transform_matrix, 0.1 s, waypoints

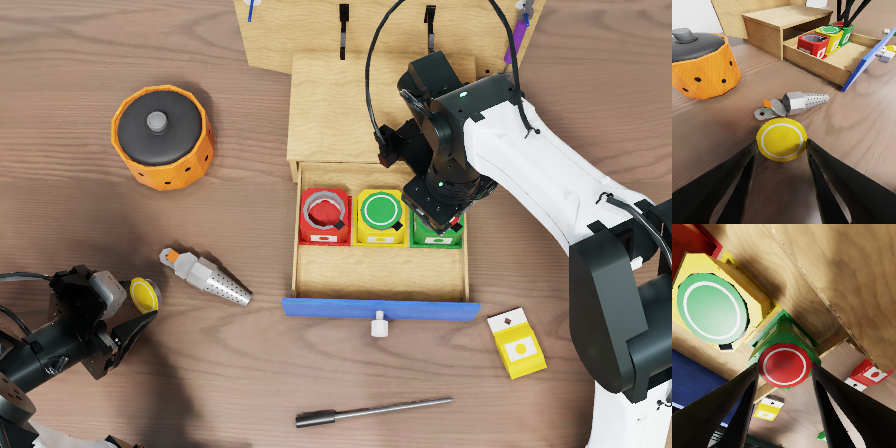R 348 -84 73, 0 0 -100, 69 -73 0, 53. L 230 302 50, 60 -62 -50, -72 -70 0, 51. Camera 11 34 915, 35 2 -94, 1 -100 -2
right matrix: 0.726 0.687 0.004 0.348 0.687 -0.726 0.005 -0.084 0.006 -0.001 -1.000 0.073; gripper: 0.053
left matrix: 0.351 -0.718 0.601 0.230 -0.358 -0.696 -0.623 0.302 0.865 0.004 -0.501 0.050; gripper: 0.051

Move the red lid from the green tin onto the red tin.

right matrix: 0.727 0.687 -0.010 0.345 0.687 -0.727 0.001 -0.085 -0.007 -0.007 -1.000 0.073; gripper: 0.045
left matrix: 0.354 -0.721 0.596 0.229 -0.365 -0.693 -0.622 0.301 0.861 0.003 -0.508 0.050; gripper: 0.046
